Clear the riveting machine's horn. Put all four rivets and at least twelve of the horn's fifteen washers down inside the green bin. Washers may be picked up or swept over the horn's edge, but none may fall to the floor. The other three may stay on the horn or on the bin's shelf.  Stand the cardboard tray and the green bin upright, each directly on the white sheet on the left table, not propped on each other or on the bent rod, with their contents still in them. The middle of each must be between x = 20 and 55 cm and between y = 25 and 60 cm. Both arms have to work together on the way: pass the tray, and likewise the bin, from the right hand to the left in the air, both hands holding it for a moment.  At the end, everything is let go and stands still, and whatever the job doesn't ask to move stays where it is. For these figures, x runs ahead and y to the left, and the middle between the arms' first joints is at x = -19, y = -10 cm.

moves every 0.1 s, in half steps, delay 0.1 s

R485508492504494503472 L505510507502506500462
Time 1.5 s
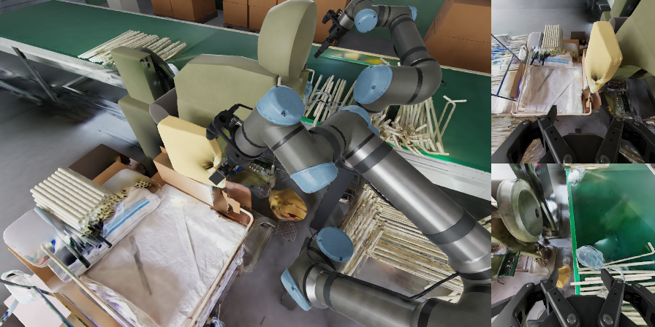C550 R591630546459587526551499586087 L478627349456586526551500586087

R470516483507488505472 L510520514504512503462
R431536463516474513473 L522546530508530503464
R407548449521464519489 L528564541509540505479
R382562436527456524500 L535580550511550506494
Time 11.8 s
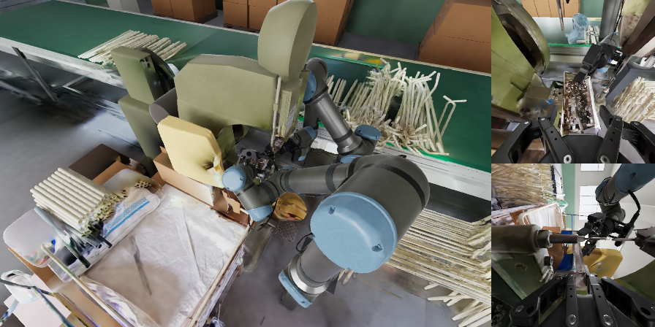C550 R512693420417500444500400500020 L507694406527567569593500463087

L502502502500498500460
L500500500500498500460
L500498502500500502460
L500498502500500502460
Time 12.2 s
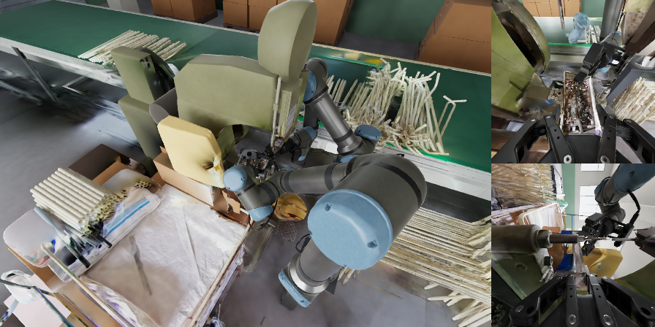C550 R512693420417500444500400500020 L507695406527567569593500464075

L500498502500500502460
hold
hold
R500500500500500500518
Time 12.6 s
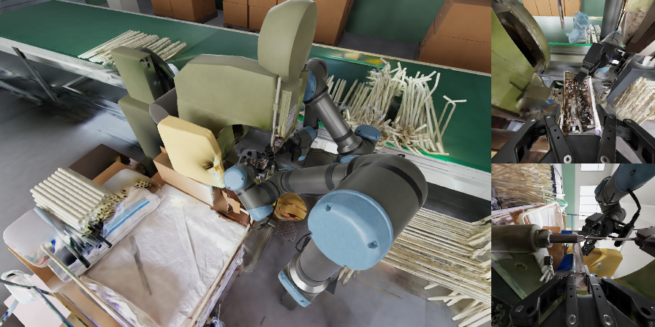C550 R512693420417500444500400500020 L507694406526567569593500464075

R500500500500500500518
R500500500500500500518
R500502500500500500511
R506502515 L494498485500498500490
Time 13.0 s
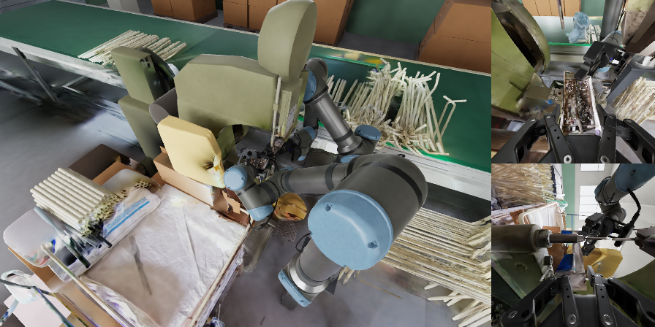C550 R512693420417500444500400500038 L507694407526567569593500464075

R509502532502500498500 L487496468500494500490
R518506557505498493522 L473496427500486500490
R522510570508496489522 L463494399500480500490
R518512557510494485521 L452494375500472500490
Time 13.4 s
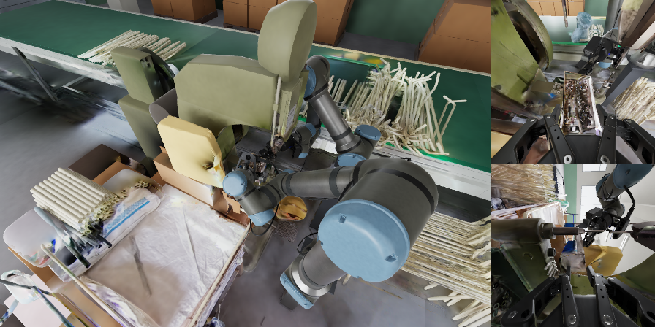C550 R515694428418505443496400498051 L503694396521567571596500471075

R511512534510494485509 L451494373500468500490
R504512513512492486500 L447496373500460500490
R502512512510492487500 L445496372500458500490
R501512508510492489500 L438500375500458498490
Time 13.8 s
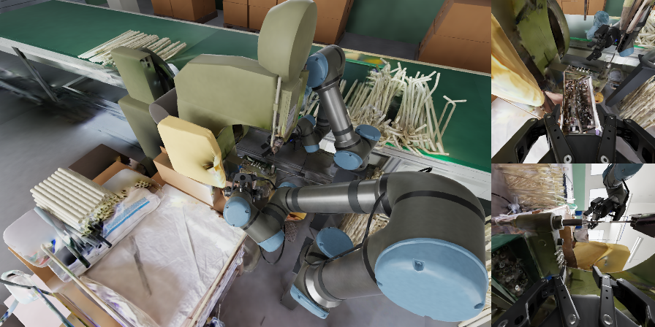C550 R516696433421516440487401491060 L493693373505567574600500494075

R500512510510492489500 L434502375500462500490
R501514508510490489500 L429506382502468500490
R501512506512488490500 L425506383500472500490
R501514504510486489500 L415514394500476500490
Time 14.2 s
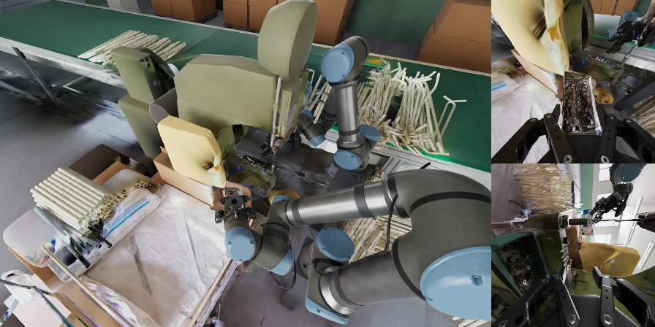C550 R516698434427524437481403484060 L481694351489567573599500515075

R499514504511484492500 L408520401500478500490
R498514502509480491500 L394536423502482500490
R498516502511478492500 L384546440502484500490
R498516500511474492500 L379558469500488500490
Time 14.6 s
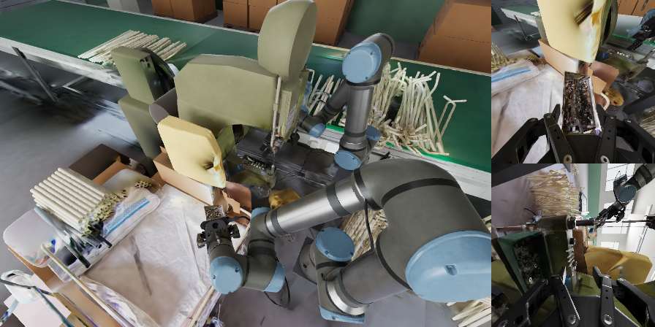C550 R516701435436533430478405476060 L463700336480567572596500527075

R498520500511472492500 L379564484500492500490
R496516497509474491500 L379568498500494500490
R498512498507480493500 L379570500500494500490
R498506498505490497500 L378570502500494500490
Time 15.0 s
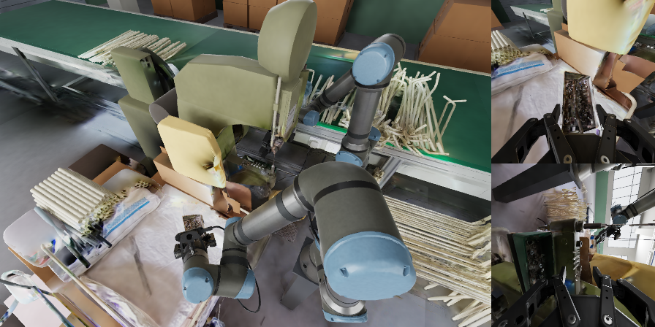C550 R516704434449540424477408467060 L441711334476567570595500532075

L380570502500494500490
L378572502
L380572502500494500490
L380574502
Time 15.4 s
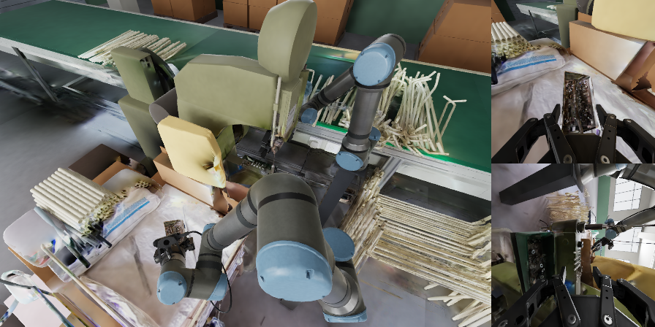C550 R516704434450541423478409466060 L419724335474567570594500535075

L382574502500494500490
L400578503
L421582502
L453570501
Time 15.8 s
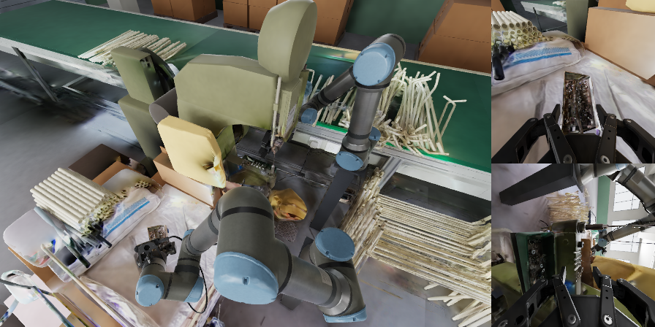C550 R516704434451541423478409466060 L401738335472567569593500537075

L474556500
L492534501
L496522499
L498508500
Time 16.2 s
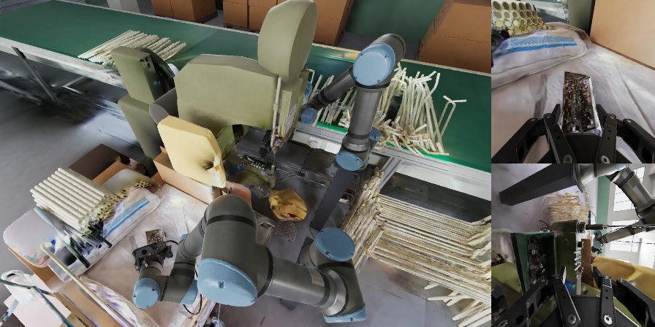C550 R516704434451541423478409466060 L398746335472567569593500537075

hold
hold
hold
R507500493493500503477 L500500500500498500514
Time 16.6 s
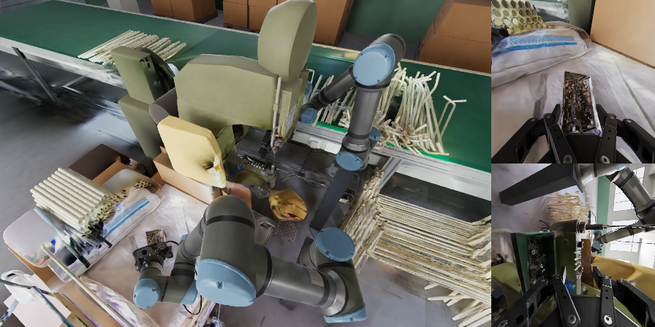C550 R516704434451541423478409466060 L398746335472567569593500537075

R512500486489498506477 L500500500500498500512
R523498469478498515478 L500500500500500500512
R529496458471496520493 L502502500500500500508
R528498452469498520500 L502490498
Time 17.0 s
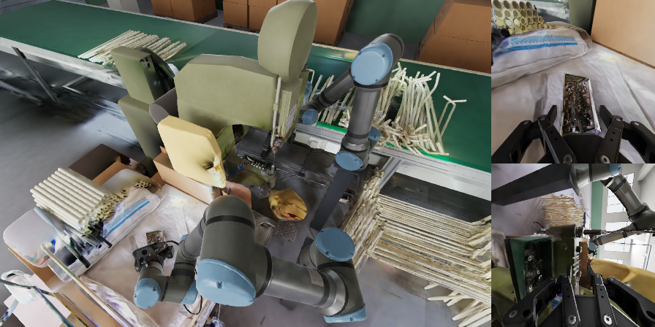C550 R519704429449528418485404477036 L398746335472567569593500537087

R521498455473498518500 L503480494
R504500460484498510500 L504454488
R491498466493498505500 L506434485
R480498483 L507418483
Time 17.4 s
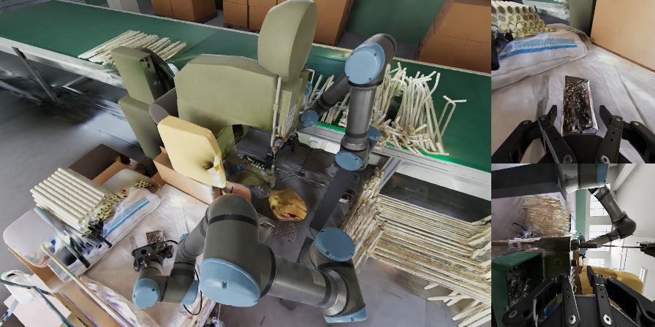C550 R521704422449514415492401488036 L398740334472567569592500538087

R484498498 L509420483
R489500506 L506438487
R491498505 L505456491
R495504503 L503480494
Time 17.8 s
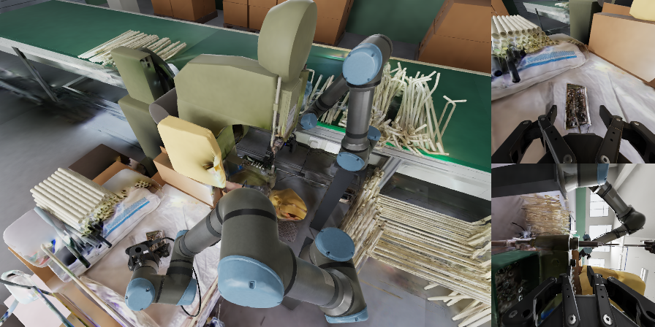C550 R519704421449514415492401488036 L399728331472567569592500538087

R498506502 L503490496
R497516506
R495520509
R484514514
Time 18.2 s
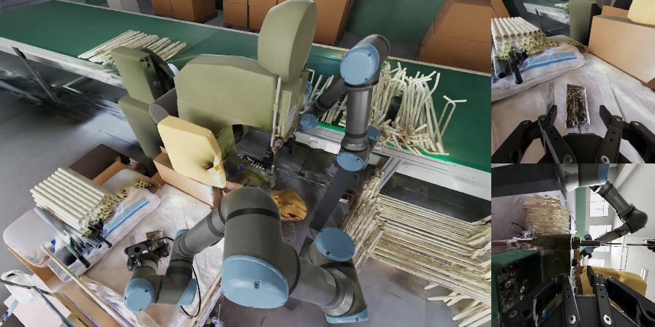C550 R519706422449514415492401488036 L400727331472567569592500538087

R473504518
R473496516
R480498513
R491498507500502502463
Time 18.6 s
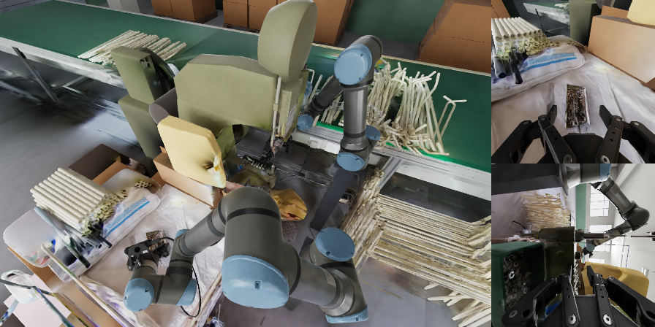C550 R515707424449514415492401488036 L400727331472567569592500538087

R495498503500502502463
R500498500500500500464
R498498502500500500480
R498498502500500500495
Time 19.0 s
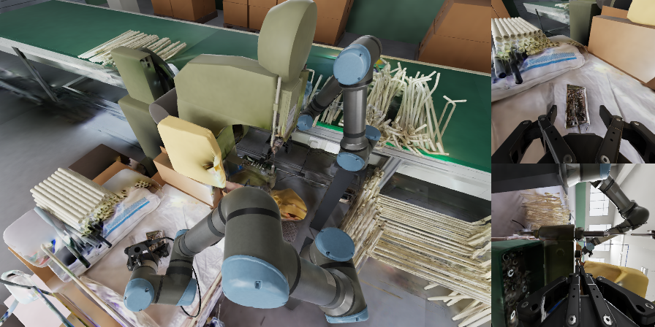C550 R514707425449514415492401489004 L400727331472567569592500538087

R498498502502500502495
R500500500500500500495
hold
hold
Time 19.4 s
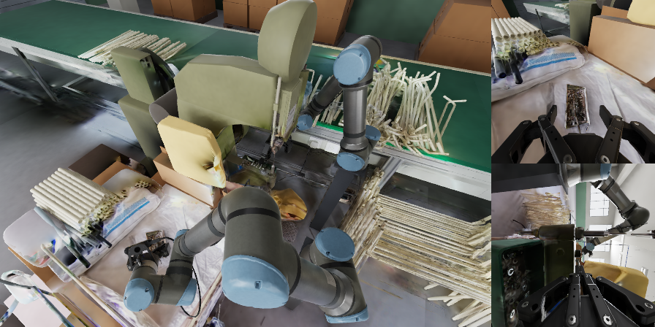C550 R514707425449514415493401488004 L400727331472567569592500538087

hold
R500496500
R502492500
R502482498
R504474499
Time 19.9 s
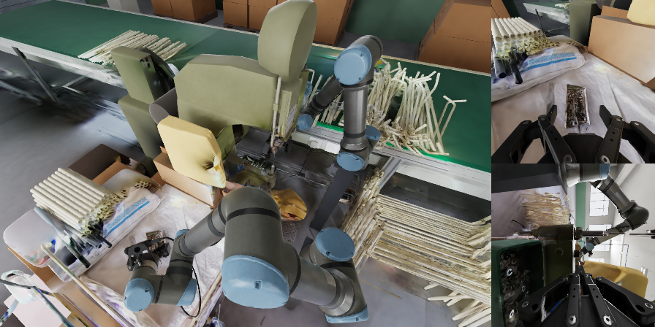C550 R514706425449514415493401488004 L400727331472567569592500538087

R511480520509502495495
R518492543518502489495
R521520562531506480495
R521538562538506475496
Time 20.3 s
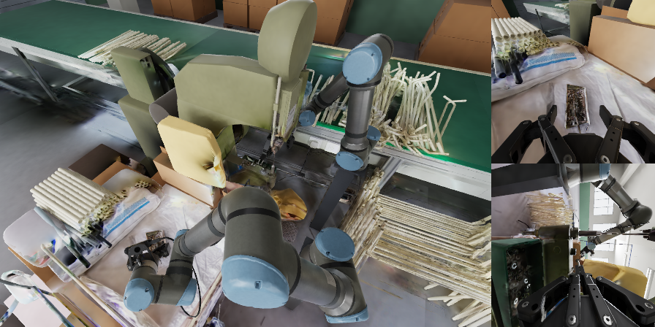C550 R517704430449525418487403479004 L400727331472567569592500538087

R512560542543508470496
R504568525545506468496
R498572510545506470496
R501572508543506470496
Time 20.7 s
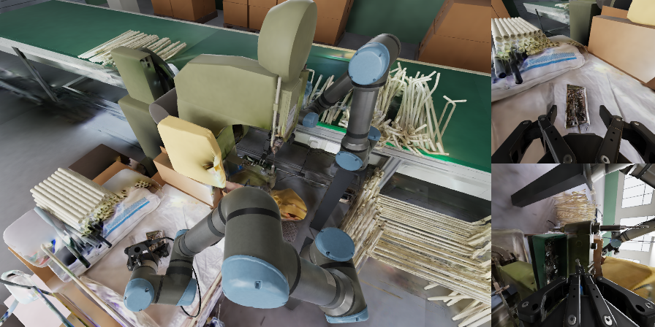C550 R518715436453555431469417455004 L400727331472567569592500538087

R499556506532504477496
R499540504523504483496
R497518504509500493496
R500508500
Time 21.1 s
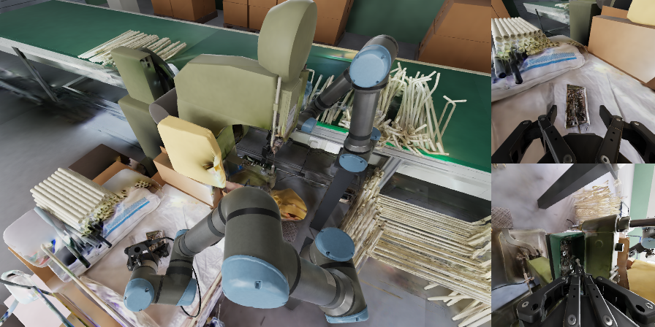C550 R518723437459571443459429443004 L400727331472567569592500538087

hold
hold
hold
R498504500 L516492500500502500460
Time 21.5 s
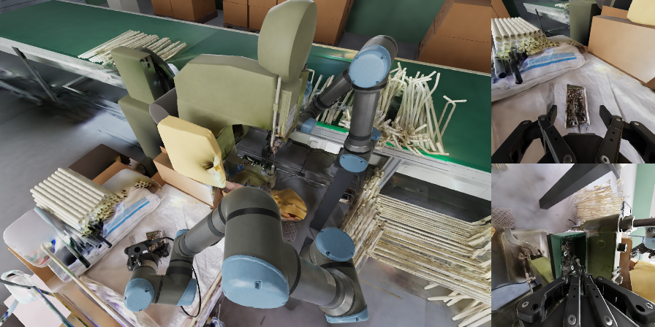C550 R518723437459571442459429443004 L400727331472567569592500538087

R498510498 L532484503500502500460
R498514498 L572464505500506500460
R499514496 L600450507500506500460
R498508498500500500514 L626436509500508500460
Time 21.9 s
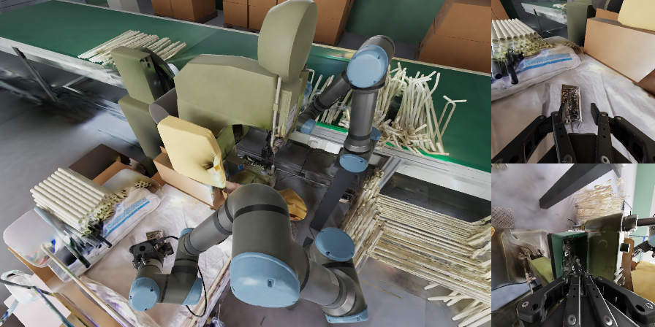C550 R518725437459571442459429443004 L411722331474567570593500535045

R500504498500500500514 L628434509500508500460
R500502500500500500514 L630434510500508500470
L630434510500508500484
R500490498493500505500 L630436512500508500495
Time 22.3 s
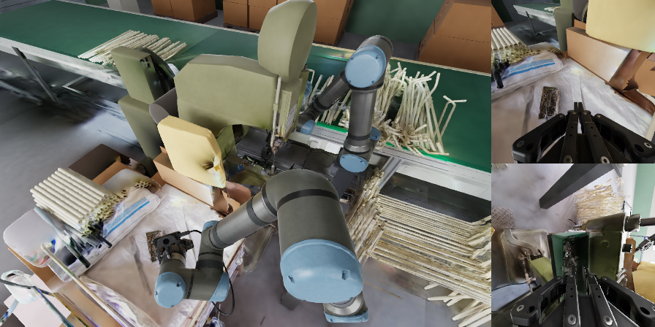C550 R518726437459571442459429443018 L434710333477567571595499531000

R500480498486498510500 L631436514500510502500
R497458495471496520519 L629442528500512502500
R491442495459492528519 L629444540499514504500
R478434487450492535518 L623452559499518504500
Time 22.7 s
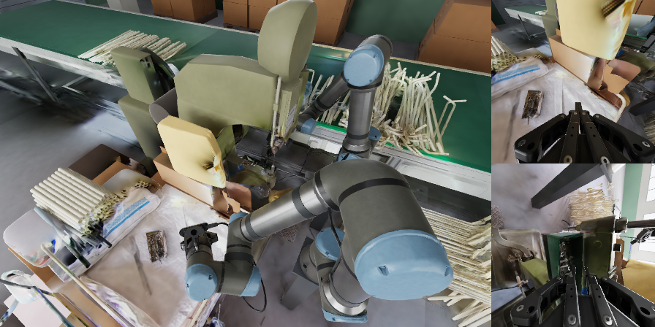C550 R517720436454556431468417454031 L458699337481567572597501525000

R468438481448494537506 L619456571499520506500
R463446478450494533500 L609468592499522506500
R465452478455496530500 L602474600499524508500
R471470477471496518500 L590482613498526510500
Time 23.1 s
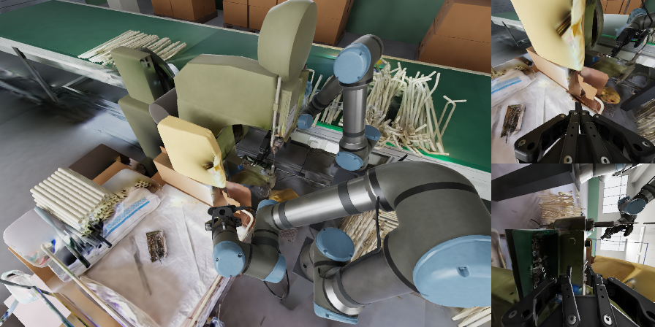C550 R512709432449522417489402482037 L478692352489567574599505511000

R478484474484498510500 L586484616498526510500
R487496480 L581486618498526510500
R490498486 L578488613499526508500
R497500493500500500463 L560490586499520508500
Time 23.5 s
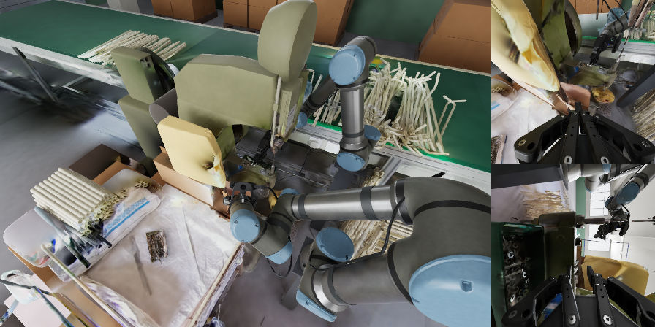C550 R508707429449514415493401488037 L493689373497567574599511495000

R499502496500500500463 L541494561499514504500
R500502498500500500464 L518498527
R500500500500500500480 L506500513
R500500500500500498495
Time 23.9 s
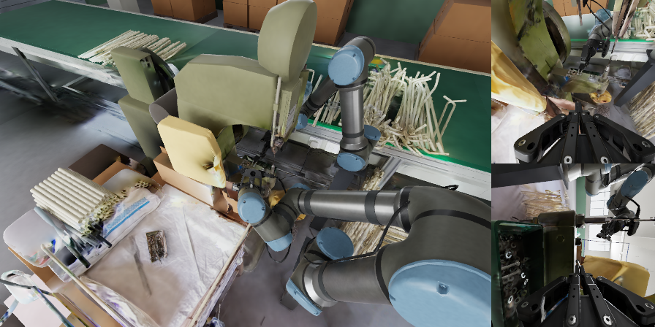C550 R508707428449514415493401488004 L498689380500567574599513488000

hold
hold
hold
hold
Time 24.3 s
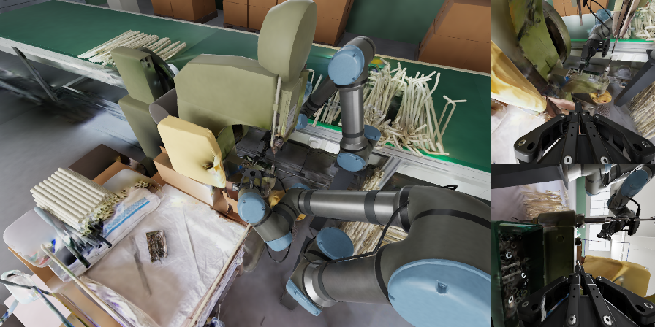C550 R508707428449514415493401488004 L498689381500567574599513488000

R502496498
R502492498
R502482498
R502476498
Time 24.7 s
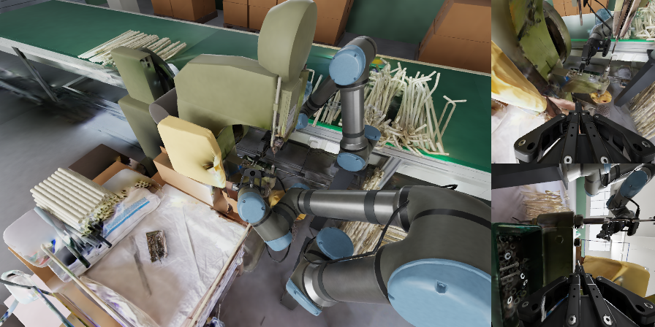C550 R509706428449514415492401488004 L498689381500567574599513488000

R516482517507502495496
R529494537516504490496
R539520550531506480496
R539536550540506476496
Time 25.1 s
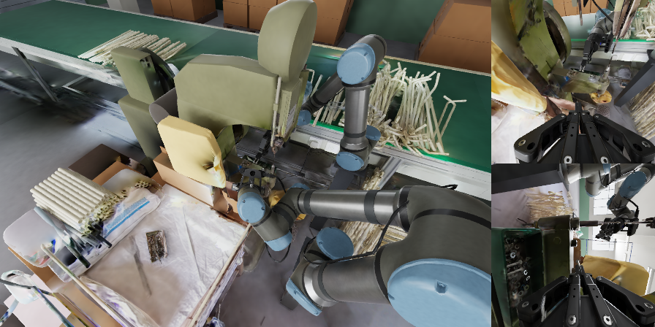C550 R513704433448524418487403480004 L498689381500567574599513488000

R528558531545506470496
R518568517545506470496
R510574500543506470496
R510572500541506470496
